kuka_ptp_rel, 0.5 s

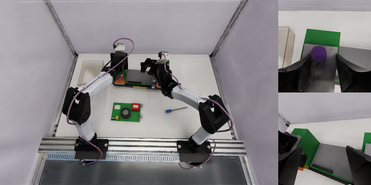R joints 36 95 62 28 17 23, 439 -33 244, 94 32 -9, 27 -89 -37, 89. L joints -26 101 78 -4 -26 -11, 487 148 201, 91 6 -41, 5 -100 -3, 49. Camera -173 12 956, 50 1 -87, 2 -100 -1

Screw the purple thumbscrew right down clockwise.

R: GRIP(89.2)
L: PTP_REL {A1 -2.25, A2 3.97, A3 6.50, A4 -7.29, A5 -9.60, A6 -6.66}
L: GRIP(0.0)
